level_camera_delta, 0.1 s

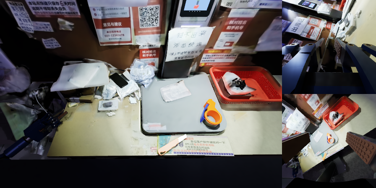R 507 221 230, 0 82 57, 78 35 -51, 75. L -427 651 367, 67 -9 73, 25 96 -11, 24. Base. Head 0 53. Camera 760, 0 80 60, 100 0 0

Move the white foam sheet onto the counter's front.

R500500500500500500500 L488501508501498503501 B500500500 E500500
